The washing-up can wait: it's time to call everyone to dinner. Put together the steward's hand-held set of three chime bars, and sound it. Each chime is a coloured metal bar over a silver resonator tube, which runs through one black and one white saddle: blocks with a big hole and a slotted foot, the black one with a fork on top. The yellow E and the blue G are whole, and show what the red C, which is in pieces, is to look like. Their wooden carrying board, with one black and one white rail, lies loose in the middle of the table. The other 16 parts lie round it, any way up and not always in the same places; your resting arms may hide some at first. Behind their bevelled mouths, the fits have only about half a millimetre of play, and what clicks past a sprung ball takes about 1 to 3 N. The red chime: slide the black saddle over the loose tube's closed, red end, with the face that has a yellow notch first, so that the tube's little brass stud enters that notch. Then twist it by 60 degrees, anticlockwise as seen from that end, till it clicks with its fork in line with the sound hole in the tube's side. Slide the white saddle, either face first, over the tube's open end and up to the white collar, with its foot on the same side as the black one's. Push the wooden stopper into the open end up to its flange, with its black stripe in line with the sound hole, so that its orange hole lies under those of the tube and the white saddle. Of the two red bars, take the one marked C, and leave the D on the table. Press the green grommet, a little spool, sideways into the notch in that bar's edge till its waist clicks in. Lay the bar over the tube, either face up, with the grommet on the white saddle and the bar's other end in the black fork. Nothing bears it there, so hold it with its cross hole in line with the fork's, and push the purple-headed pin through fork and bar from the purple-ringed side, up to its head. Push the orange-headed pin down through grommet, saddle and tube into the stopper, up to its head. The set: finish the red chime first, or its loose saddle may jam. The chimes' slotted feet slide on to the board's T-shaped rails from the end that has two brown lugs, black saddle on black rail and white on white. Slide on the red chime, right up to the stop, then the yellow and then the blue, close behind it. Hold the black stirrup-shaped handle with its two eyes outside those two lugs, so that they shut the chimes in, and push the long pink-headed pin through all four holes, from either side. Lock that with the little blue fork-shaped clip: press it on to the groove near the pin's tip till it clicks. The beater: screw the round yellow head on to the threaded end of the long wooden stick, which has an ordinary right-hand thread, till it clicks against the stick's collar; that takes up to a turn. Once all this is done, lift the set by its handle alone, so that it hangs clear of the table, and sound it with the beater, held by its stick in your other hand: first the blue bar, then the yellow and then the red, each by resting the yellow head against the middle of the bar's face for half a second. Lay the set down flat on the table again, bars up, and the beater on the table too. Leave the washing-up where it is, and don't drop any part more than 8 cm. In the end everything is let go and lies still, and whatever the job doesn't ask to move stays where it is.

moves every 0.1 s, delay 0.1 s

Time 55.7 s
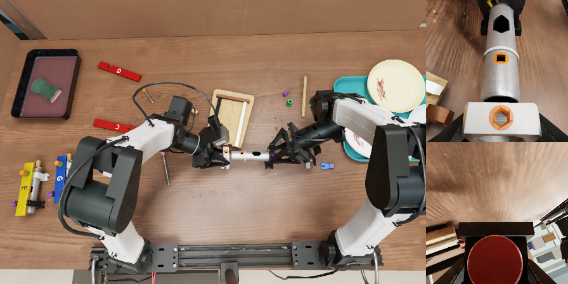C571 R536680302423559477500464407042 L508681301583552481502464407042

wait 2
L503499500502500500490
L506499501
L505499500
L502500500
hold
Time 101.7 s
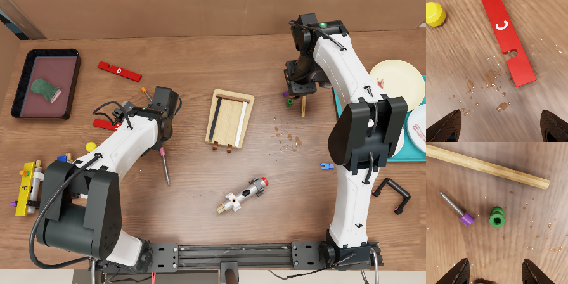C571 R558679352498600500510500401040 L439681320445580523553513584059

R502495503 L471501529516475508500
R500495502 L478500523513481506500
R499496501 L480501518510486505500
R499498500 L482502517509490504500
R499498500 L482504516507491504500
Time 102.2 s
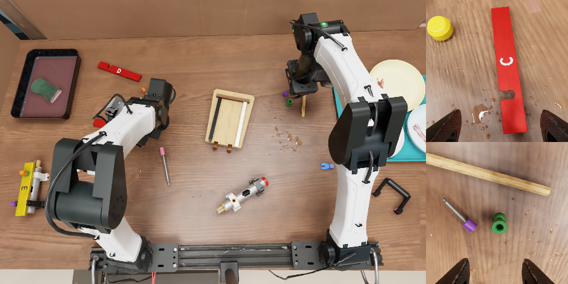C571 R559679353500600501510501401040 L431683326436574519533504594059

L484505514505493504500
L487503513504494504500
L489503512503495503500
L489503511503496503500
L489504511503497503500
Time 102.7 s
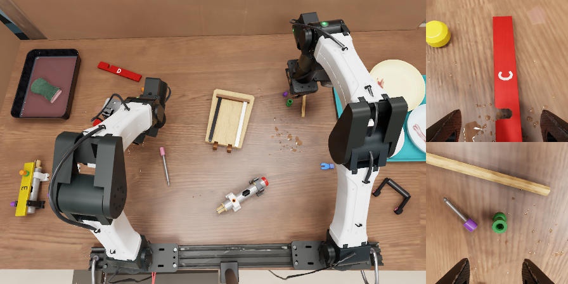C571 R559679353500600501510501401040 L427685328434572518527501596059

L489505510502497503500
L490505507500498503500
L492504506500498503500
L494502506
L495502506
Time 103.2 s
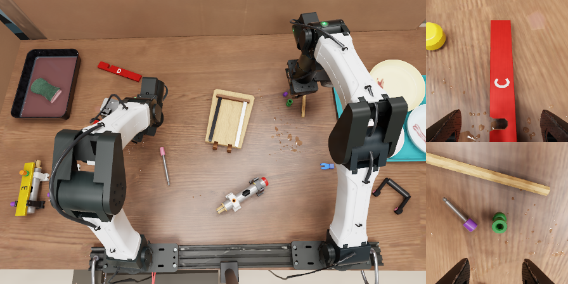C571 R559679353500600501510501401040 L425686330433572519525498597059

L495502506
L495502506
L495500506
L497497505
L498497504
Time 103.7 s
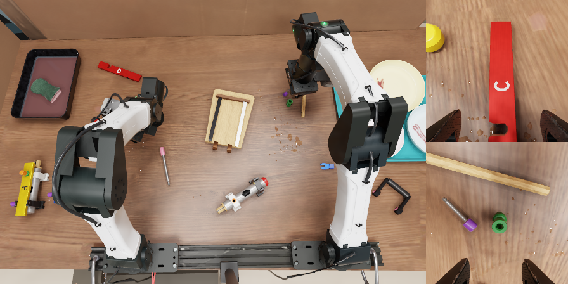C571 R559679353500600501510501401040 L424687330432571518525500597059

L500499502
hold
hold
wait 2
R500505500 L497504501
R501510500 L493508502
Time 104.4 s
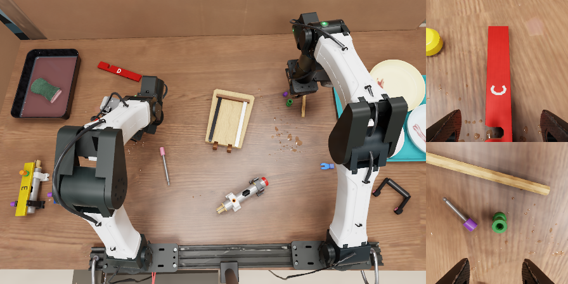C571 R559679353500600501510501401040 L424687331431570518524499597059

R502519499 L488514502
R502526497 L486517499498500501500
R503528493 L487518496496500501500
R503521493 L492515493495501501500
R503520493 L493513492495501500500
